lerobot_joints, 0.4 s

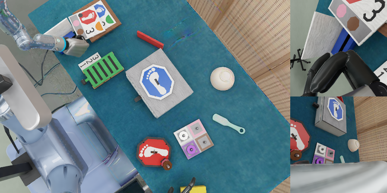R joints 1 -63 4 -100 -97 97 -8, 320 -360 285, 57 61 -55, 69 0 72, 106, tips -30 63 143, -38 154 146, -39 76 93, -50 75 74, -64 75 60. L joints -67 -48 29 -121 45 35 88, 285 396 124, -14 68 -72, 46 -60 -65, 33, tips 12 93 123, 34 116 149, 30 71 85, 43 79 70, 57 75 56. Camera 304 -154 1217, 10 14 -99, 82 -58 0
{"right_j1.pos": 0.6, "right_j2.pos": -63.0, "right_j3.pos": 3.9, "right_j4.pos": -99.9, "right_j5.pos": -96.9, "right_j6.pos": 97.1, "right_j7.pos": -7.7, "right_grip.pos": 100, "right_thumb_x.pos": -29.8, "right_thumb_y.pos": 62.9, "right_thumb_z.pos": 142.7, "right_index_x.pos": -38.3, "right_index_y.pos": 154.5, "right_index_z.pos": 146.3, "right_middle_x.pos": -39.1, "right_middle_y.pos": 75.9, "right_middle_z.pos": 92.6, "right_ring_x.pos": -50.3, "right_ring_y.pos": 75.3, "right_ring_z.pos": 73.7, "right_little_x.pos": -64.1, "right_little_y.pos": 75.0, "right_little_z.pos": 59.5, "left_j1.pos": -66.5, "left_j2.pos": -48.2, "left_j3.pos": 28.6, "left_j4.pos": -120.9, "left_j5.pos": 44.5, "left_j6.pos": 35.3, "left_j7.pos": 88.1, "left_grip.pos": 31, "left_thumb_x.pos": 11.8, "left_thumb_y.pos": 92.7, "left_thumb_z.pos": 123.1, "left_index_x.pos": 33.9, "left_index_y.pos": 116.5, "left_index_z.pos": 148.9, "left_middle_x.pos": 29.6, "left_middle_y.pos": 71.4, "left_middle_z.pos": 85.3, "left_ring_x.pos": 42.5, "left_ring_y.pos": 78.6, "left_ring_z.pos": 69.8, "left_little_x.pos": 56.5, "left_little_y.pos": 74.9, "left_little_z.pos": 56.3}

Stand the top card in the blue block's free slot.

{"right_j1.pos": 0.6, "right_j2.pos": -63.0, "right_j3.pos": 3.9, "right_j4.pos": -99.9, "right_j5.pos": -96.9, "right_j6.pos": 97.1, "right_j7.pos": -7.7, "right_grip.pos": 100, "right_thumb_x.pos": -29.8, "right_thumb_y.pos": 62.9, "right_thumb_z.pos": 142.7, "right_index_x.pos": -38.3, "right_index_y.pos": 154.5, "right_index_z.pos": 146.3, "right_middle_x.pos": -39.1, "right_middle_y.pos": 75.9, "right_middle_z.pos": 92.6, "right_ring_x.pos": -50.3, "right_ring_y.pos": 75.3, "right_ring_z.pos": 73.7, "right_little_x.pos": -64.1, "right_little_y.pos": 75.0, "right_little_z.pos": 59.5, "left_j1.pos": -70.5, "left_j2.pos": -54.9, "left_j3.pos": 37.2, "left_j4.pos": -116.8, "left_j5.pos": 58.3, "left_j6.pos": 33.4, "left_j7.pos": 107.9, "left_grip.pos": 32, "left_thumb_x.pos": 11.8, "left_thumb_y.pos": 92.7, "left_thumb_z.pos": 123.1, "left_index_x.pos": 33.9, "left_index_y.pos": 116.5, "left_index_z.pos": 148.9, "left_middle_x.pos": 29.6, "left_middle_y.pos": 71.4, "left_middle_z.pos": 85.3, "left_ring_x.pos": 42.5, "left_ring_y.pos": 78.6, "left_ring_z.pos": 69.8, "left_little_x.pos": 56.5, "left_little_y.pos": 74.9, "left_little_z.pos": 56.3}
